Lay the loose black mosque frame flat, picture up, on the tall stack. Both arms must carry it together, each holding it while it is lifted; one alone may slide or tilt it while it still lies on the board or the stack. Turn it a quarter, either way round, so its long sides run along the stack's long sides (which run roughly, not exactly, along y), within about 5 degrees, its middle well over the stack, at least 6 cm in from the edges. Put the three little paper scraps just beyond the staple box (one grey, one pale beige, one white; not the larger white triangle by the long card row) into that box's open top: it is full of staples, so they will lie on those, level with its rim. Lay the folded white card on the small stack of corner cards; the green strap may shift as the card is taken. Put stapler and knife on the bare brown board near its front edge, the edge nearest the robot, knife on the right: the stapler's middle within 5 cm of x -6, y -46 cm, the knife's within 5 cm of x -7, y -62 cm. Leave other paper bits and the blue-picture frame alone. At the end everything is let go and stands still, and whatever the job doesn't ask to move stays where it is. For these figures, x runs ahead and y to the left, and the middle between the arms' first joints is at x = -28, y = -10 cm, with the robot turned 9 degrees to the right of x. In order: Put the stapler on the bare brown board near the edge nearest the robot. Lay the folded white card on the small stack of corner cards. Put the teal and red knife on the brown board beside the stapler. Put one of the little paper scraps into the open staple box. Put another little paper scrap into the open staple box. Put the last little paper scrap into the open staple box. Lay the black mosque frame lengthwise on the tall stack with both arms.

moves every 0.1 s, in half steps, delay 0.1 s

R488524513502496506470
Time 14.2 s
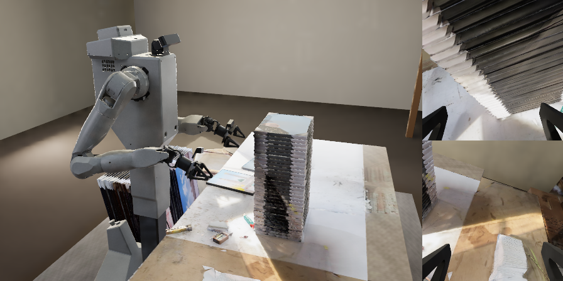C520 R501683621587538469479472406089e349684661 L545683739588537470457534416090e404684806

R475546526504494511470
R468564535504492518483
R475546524503496514500
R475540520502496512500
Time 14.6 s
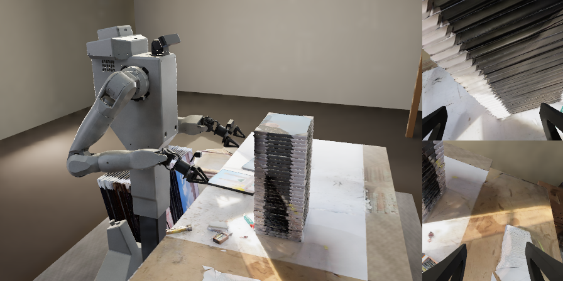C520 R497691626585545474485473405058e345682662 L545683739588537470457534416090e404684806

R473546525505494513500
R469558532505492515500
R474548522503494514500
R476544521502494512500
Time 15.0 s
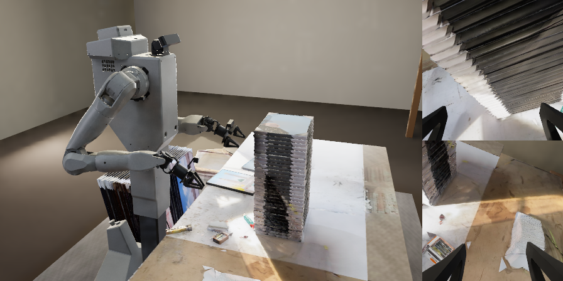C520 R492701632582553479491475404059e341679661 L545683739588537470457534416090e404684806

R473548525503494514500
R468556531504492516500
R474546522503494514500
R475544520502494512500
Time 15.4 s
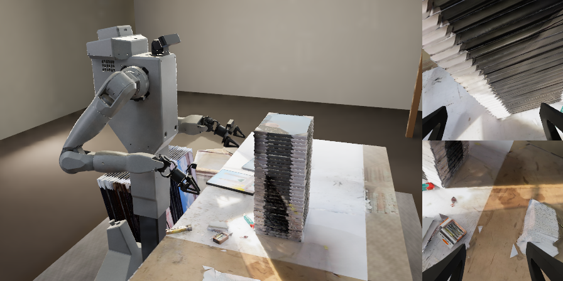C520 R487710637578561484498477403059e337676660 L545683739588537470457534416090e404684806

R473550525503494514500
R468558531504492516500
R475544520503496514500
R477542519502496512500e494496502
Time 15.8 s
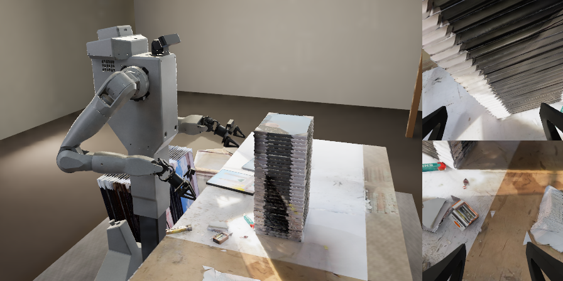C520 R482721643572568490505480402059e335675659 L545683739588537470457534416090e404684806

R475548524505494513500
R469558532505492515500
R475542520502494512500
R475542520502494512500
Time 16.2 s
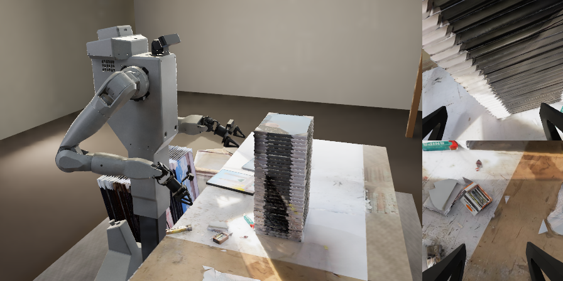C520 R477730649566575495511484402059e334674659 L545683739588537470457534416090e404684806

R475548524503494514500
R471560532504492518500
R480542520502494512500
R482538515502496510500
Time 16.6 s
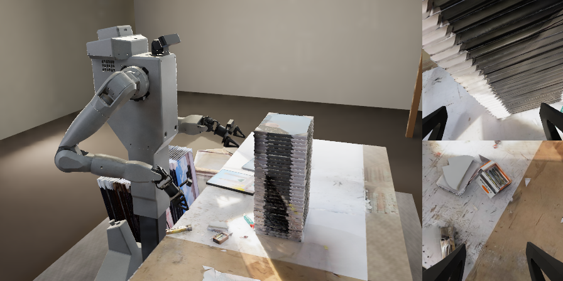C520 R471741655559581501517488402059e333673658 L545683739588537470457534416090e404684806

R478546521502494512500
R472558529504492516500
R479542518502494512500
R484538514502496512500
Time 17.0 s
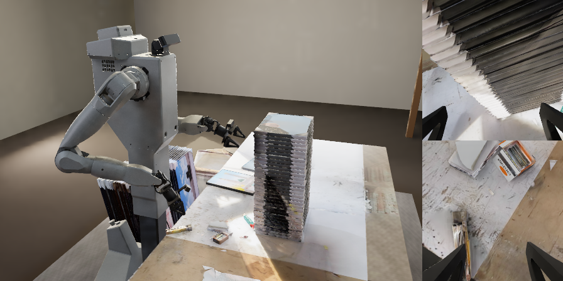C520 R466751661551586506523493403059e334673657 L545683739588537470457534416090e404684806

R480546522503494514500
R475554526503492514500
R481540518502494510500
R486532509501496508500e509506507
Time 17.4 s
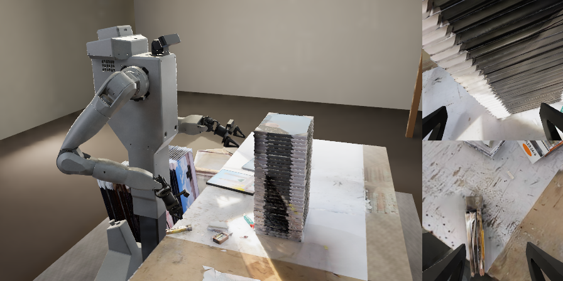C520 R461760666543590510528498404059e335675656 L545683739588537470457534416090e404684806

R491528510501496508500e510508509
R491526512503498508500
R494522513502498506500
R496516508501498504500
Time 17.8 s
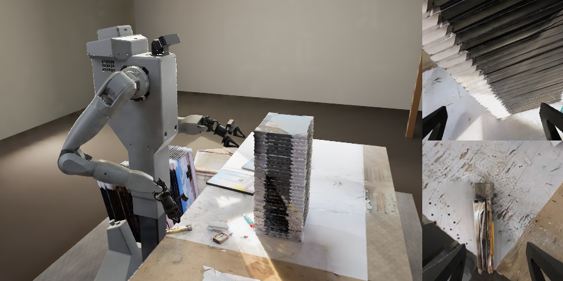C520 R458766669538592513531501405059e336675656 L545683739588537470457534416090e404684806

R498512505501498504500
R499508503
R499508503499500503500
R499510504499500504500
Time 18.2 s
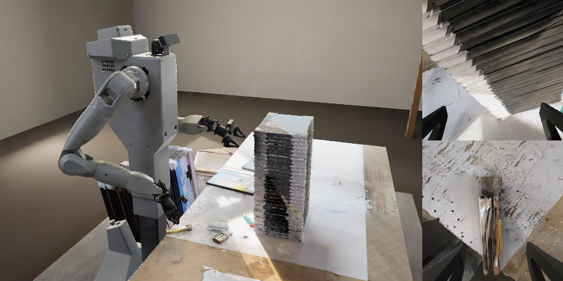C520 R456769670535592514532503405059e337676656 L545683739588537470457534416090e404684806

R499510504
R504504501501500502500e505504515
R504500499e503504514
R506498498
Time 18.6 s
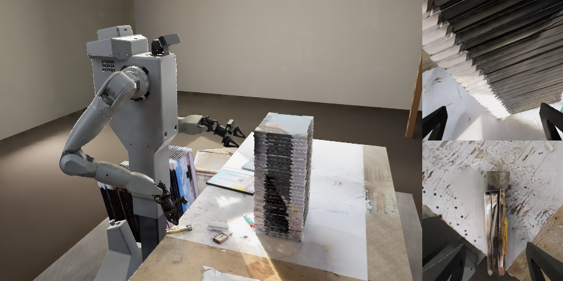C520 R455771672533593515533504406059e338677657 L545683739588537470457534416090e404684806

R505498496
R504498494
R504498494
R502498495
R501498497
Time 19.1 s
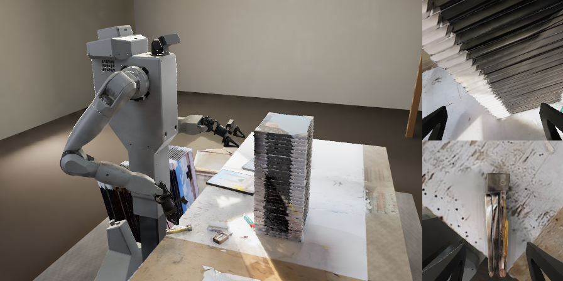C520 R455771672533593516533504406059e338677658 L545683739588537470457534416090e404684806

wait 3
R508520504
R515534507
R520540508
R516520509
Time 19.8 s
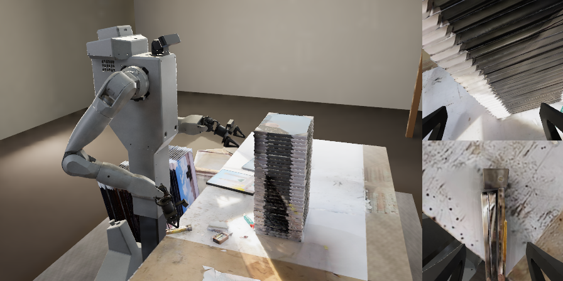C520 R456776672532594515532504405059e340678659 L545683739588537470457534416090e404684806

R513516506
R511518507e512508521
R507520508e513508523
R511514513
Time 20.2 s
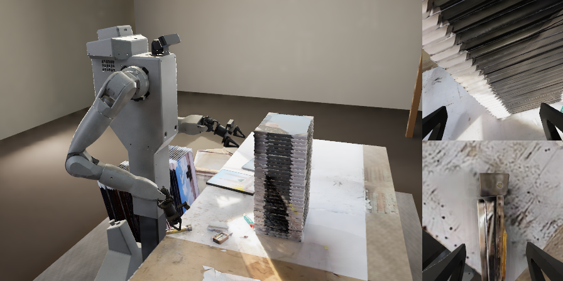C520 R458780672532594514532503405059e343680661 L545683739588537470457534416090e404684806

R509514507
R510514503
R508514504
R508512505
